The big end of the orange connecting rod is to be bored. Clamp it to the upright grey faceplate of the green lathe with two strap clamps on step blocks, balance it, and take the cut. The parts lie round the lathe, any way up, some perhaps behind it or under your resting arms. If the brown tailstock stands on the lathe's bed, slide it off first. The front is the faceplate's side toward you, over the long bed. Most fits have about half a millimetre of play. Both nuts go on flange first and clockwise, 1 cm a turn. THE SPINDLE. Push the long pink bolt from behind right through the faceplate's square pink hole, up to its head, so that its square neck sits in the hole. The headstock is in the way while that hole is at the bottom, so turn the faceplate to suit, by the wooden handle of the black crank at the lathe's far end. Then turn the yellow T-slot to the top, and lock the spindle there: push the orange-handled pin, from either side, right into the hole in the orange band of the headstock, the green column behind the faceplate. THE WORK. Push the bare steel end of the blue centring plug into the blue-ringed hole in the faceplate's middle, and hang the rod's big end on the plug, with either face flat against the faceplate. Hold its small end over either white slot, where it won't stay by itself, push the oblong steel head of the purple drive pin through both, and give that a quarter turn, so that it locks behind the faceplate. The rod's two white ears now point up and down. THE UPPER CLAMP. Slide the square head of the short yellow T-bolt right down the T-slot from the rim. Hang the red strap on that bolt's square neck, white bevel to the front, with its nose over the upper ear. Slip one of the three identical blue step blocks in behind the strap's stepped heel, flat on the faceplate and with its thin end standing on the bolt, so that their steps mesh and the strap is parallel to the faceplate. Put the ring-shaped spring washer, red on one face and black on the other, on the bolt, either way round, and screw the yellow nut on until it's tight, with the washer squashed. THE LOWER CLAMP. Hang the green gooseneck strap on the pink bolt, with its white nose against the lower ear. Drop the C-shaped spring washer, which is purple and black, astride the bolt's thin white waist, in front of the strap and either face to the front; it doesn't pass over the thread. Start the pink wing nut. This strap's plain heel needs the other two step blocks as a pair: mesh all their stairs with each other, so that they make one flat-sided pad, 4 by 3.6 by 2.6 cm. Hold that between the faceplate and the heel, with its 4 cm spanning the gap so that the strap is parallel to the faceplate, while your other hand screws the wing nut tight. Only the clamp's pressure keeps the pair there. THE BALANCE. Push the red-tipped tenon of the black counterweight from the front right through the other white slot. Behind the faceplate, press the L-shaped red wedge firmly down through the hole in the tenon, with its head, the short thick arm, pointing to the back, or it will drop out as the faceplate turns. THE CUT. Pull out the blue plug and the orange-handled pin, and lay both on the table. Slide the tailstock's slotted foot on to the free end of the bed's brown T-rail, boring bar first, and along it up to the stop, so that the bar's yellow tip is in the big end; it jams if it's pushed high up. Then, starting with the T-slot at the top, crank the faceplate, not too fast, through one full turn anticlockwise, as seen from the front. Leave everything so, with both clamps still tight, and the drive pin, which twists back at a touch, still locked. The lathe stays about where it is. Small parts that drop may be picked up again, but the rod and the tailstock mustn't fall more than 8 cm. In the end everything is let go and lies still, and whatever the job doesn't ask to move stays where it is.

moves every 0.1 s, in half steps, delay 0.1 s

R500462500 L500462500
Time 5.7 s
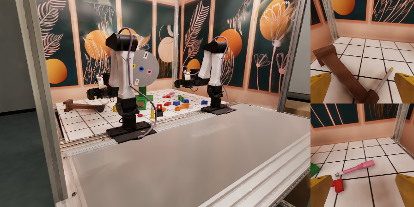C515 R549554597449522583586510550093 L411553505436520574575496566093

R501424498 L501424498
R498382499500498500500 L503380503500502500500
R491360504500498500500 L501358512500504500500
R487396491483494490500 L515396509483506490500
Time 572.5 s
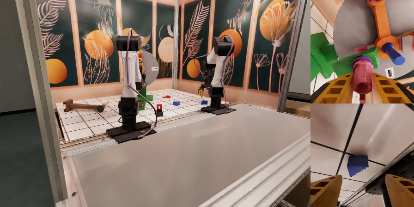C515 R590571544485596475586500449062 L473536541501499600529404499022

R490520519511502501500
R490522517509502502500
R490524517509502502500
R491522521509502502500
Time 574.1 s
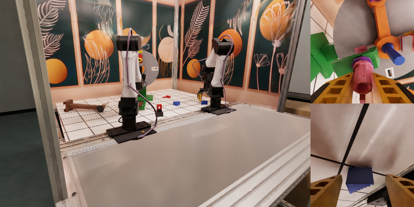C515 R589578544486596477586500449062 L473536541501499600529404499022

R496502507
R497500503
hold
hold
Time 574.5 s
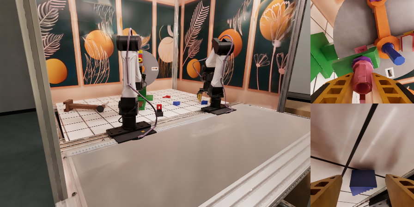C515 R588579546485597479585502448062 L473536541501499600529404499022

hold
R500500498498500500462
R500500498500500500462
R500500500500500500479
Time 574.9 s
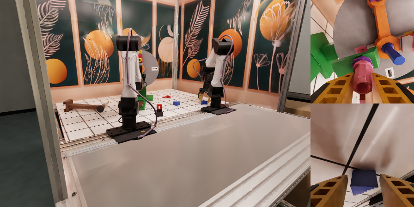C515 R588579546485597479585502448040 L473536541501499600529404499022

R500500500500500500490
R500500500500500500490
R500500500500500500490
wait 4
R500492500
R500482498
R500474498
R500466500
R500460500
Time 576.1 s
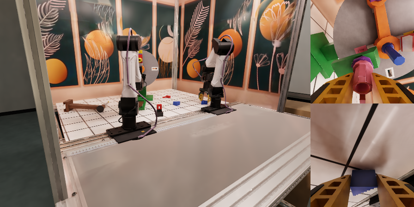C515 R588578545485596478585502448035 L473536541501499600529404499022

R499456502
R481442497498502500490
R465428492
R438430485496506501490
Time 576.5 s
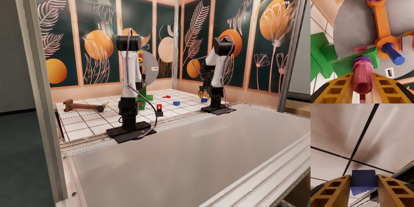C515 R587574547485597479586502448035 L473536541501499600529404499022

R424442476494510501490
R417456467490516502490
R417464467492520502490
R415466474495522503490
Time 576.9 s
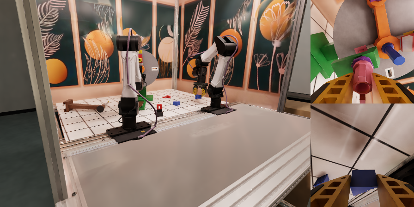C515 R575568544484596478587502450035 L473536541501499600529404499022

R414468477499522502490
R410466486501524504490
R405468493504524507490
R401470501506524509490
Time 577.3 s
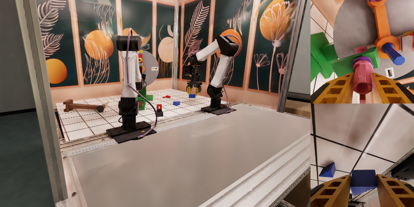C515 R562565538484596476584500446035 L473536541501499600529404499022

R399476499506522507490
R396482498505522505490
R394484498505522505490
R396490496503522505490
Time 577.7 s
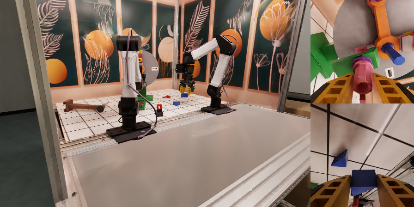C515 R549563535483596477581500442035 L473536541501499600529404499022

R400494497503522503490
R411498498503520503490
R428494502505516505490
R453500518505514505490
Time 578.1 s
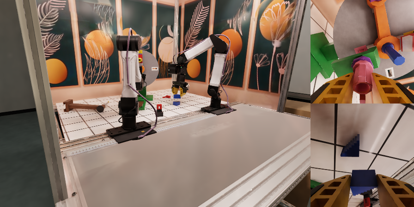C515 R537565532484596477577498437035 L473536541501499600529404499022

R471504530505512505490
R478506535507510502490
R486502535507508504490
R491498535508506506490
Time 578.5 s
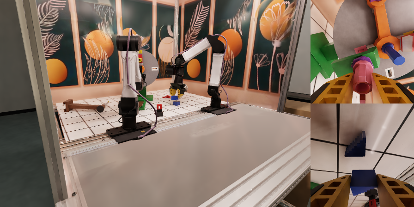C515 R534567533484596477575497434035 L473536541501499600529404499022

R497496536508504506490
R501498535507502504490
R504500530507500502490
R507502529505498503490
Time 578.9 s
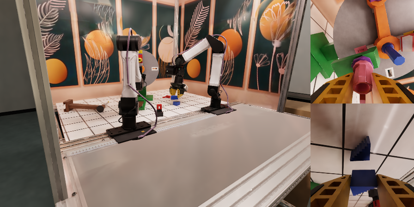C515 R534567536482596478572498431035 L473536541501499600529404499022

R504502524505496503490
R503502518505496503490
R501502512505496503490
R501502510504496501490
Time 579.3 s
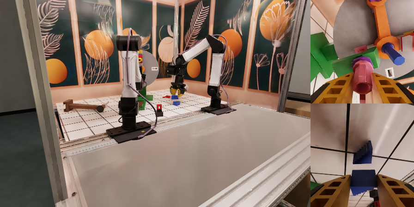C515 R535567538481596479572499431035 L473536541501499600529404499022

R501502510
R501500510
R501502510
R500502508
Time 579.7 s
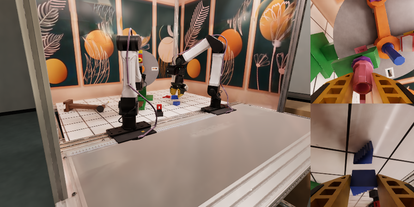C515 R535567538481596479573499431035 L473536541501499600529404499022

R500500508
R501500506
hold
hold
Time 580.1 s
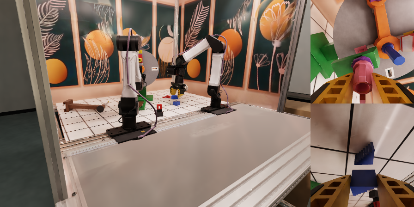C515 R535568539481596479573500432035 L473536541501499600529404499022

hold
R519508524
R534518543502498500490
R542522551
R539524538502492500490
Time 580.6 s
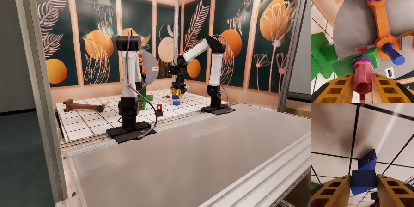C515 R537568544480596481572501430035 L473536541501499600529404499022

R531518525502490500490
R519518512500490500490
R511522503500492500490
R505528497
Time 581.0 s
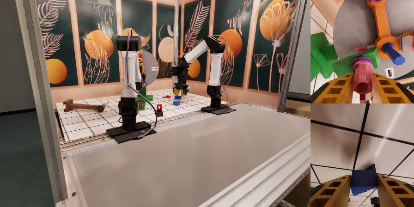C515 R542571549480596481573501432035 L473536541501499600529404499022

R503528495
R501526496
R500524498
R500518498
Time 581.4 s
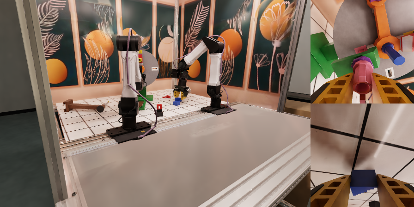C515 R542575549481596480574501433035 L473536541501499600529404499022

R499518496
R501520496
R503518495
R503516495
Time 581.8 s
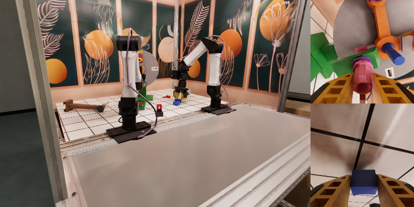C515 R542577549481596481574502433035 L473535541501499600529404499022

R501512496
R503510495
R502508493
R504508493
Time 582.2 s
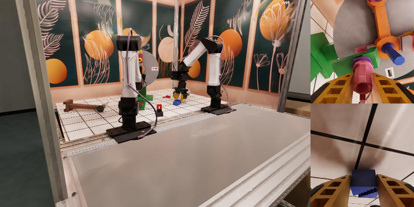C515 R542578549480596481574502433035 L473535541501499600529404499022

R504506493
R504506493
R504504493
R501502496
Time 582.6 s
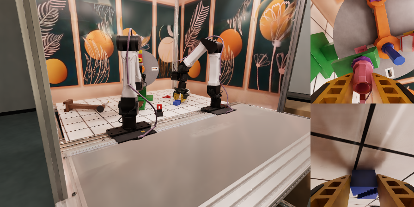C515 R542579549481596481574502433035 L473535541501499600529404499022

hold
hold
hold
R500500498500500500527
R500500498500500500527
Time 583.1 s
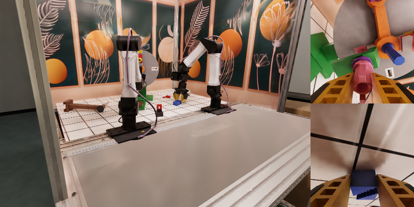C515 R542579548481596481574501433039 L473535541501499600529404499022

R500500500500500500519
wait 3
R502476500
R502450500
R499440496506480500500
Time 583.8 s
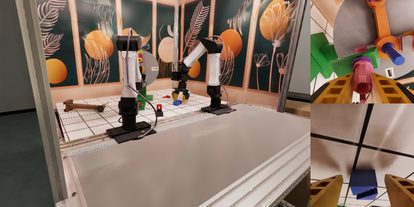C515 R542579548481596480574501433060 L473535541501499600529404499022

R495432495513460503500
R494444491520432505514
R497460486523412502514
R498470486525398502508
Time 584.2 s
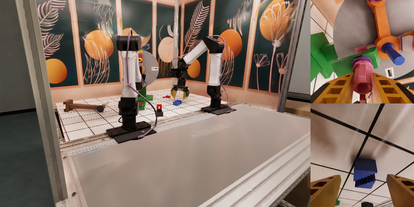C515 R541573548483597482586505449070 L473535541501499600529404499022

R496472491528392503500
R492468494528388503500
R491466496528388503500
R491462498527386501500
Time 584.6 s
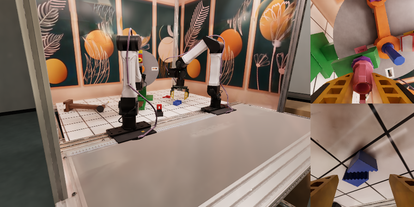C515 R540573544491598485600509498074 L473535541501499600529404499022

R491460498527386501500
R491456498527384499500
R491450498524384498500
R494454501518416499500
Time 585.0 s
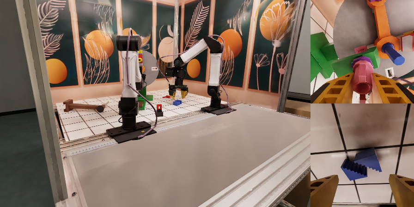C515 R539571542498600492586506551074 L473535541501499600529404499022

R498460507513448501500
R500468508509474502500
R500470506507486502500
R495470505507492504500
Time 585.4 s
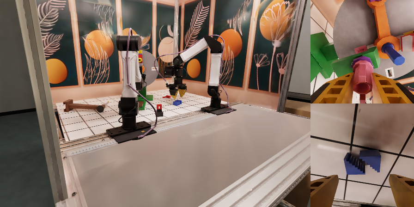C515 R539570542500600495569503572074 L473535541501499600529404499022

R495470505505494505500
R495472503505496505500
R496482501
R500494498
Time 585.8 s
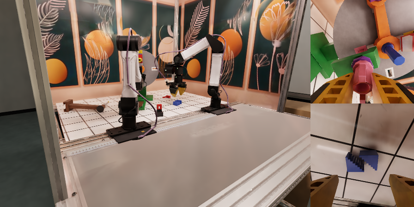C515 R539566543498600498567503574074 L473535541501499600529404499022

hold
hold
hold
hold
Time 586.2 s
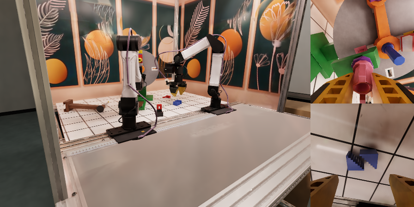C515 R539566543499600498566502575074 L473535541501499600529404499022

R496524501
R494544500500498500500
R494554500
R496564499
R496562501500498500500
R492556502
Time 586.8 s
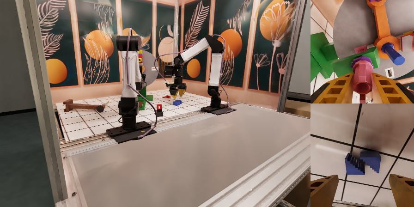C515 R539570542499600498566502575074 L473535541501499600529404499022

R492550502
R492540502
R496540501
R498540500
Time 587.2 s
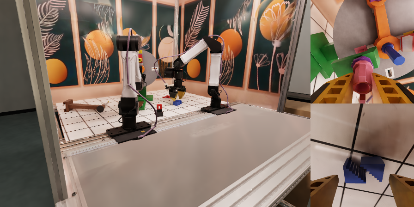C515 R538574543498600499565503576074 L473535541501499600529404499022

R502544500
R504546499
R502540500
R502534500498498499470
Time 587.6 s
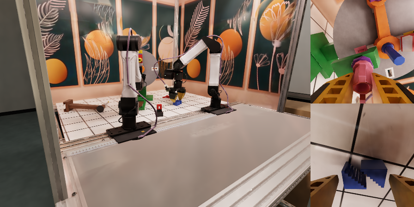C515 R538576543498600499565503576074 L473535541501499600529404499022

R502528500498498499470
R504526499498498499483
R503526497
R503526497
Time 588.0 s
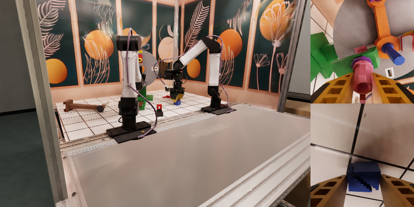C515 R537577543497600499565503576045 L473535541501499600529404499022

R503522497
R502514500500500498493
R498504500500500500493
R498500500500500500495
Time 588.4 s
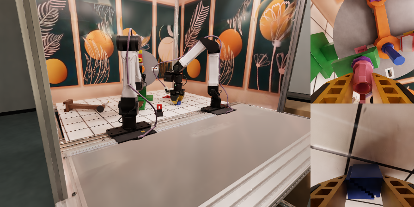C515 R538580543499600498564502576041 L473535541501499600529404499022

hold
hold
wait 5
R500500500500500500512
R500500500500500500512
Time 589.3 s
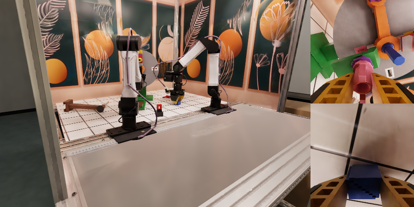C515 R538580543499600498564502576042 L473535541501499600529404499022

R500500500500500500508
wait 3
R502476500
R504452499
R504436501494490501500
